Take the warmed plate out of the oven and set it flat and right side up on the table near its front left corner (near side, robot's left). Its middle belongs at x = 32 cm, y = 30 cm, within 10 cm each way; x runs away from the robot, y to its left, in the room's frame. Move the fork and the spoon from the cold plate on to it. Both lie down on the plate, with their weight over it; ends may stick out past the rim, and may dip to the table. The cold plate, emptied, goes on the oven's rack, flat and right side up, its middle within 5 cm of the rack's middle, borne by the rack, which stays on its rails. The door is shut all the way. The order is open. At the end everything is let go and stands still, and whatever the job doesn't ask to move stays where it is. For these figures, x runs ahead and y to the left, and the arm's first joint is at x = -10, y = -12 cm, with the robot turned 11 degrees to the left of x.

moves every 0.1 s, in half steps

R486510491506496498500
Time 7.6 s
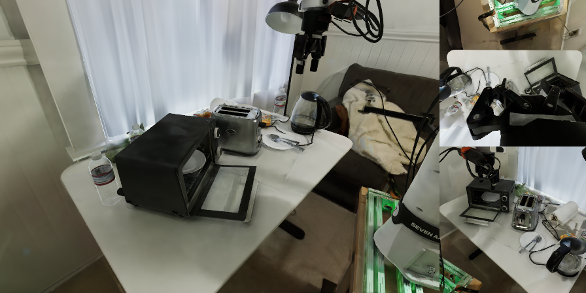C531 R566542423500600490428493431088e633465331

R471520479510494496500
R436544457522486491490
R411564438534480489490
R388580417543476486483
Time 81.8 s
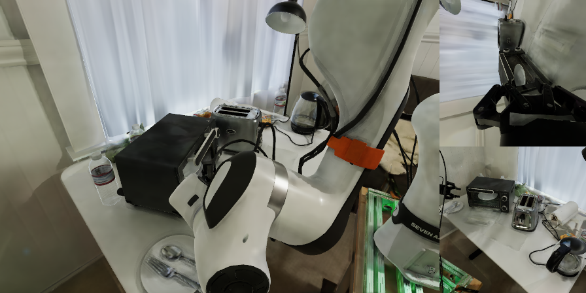C531 R491594360484535592507594466062e572479331

done
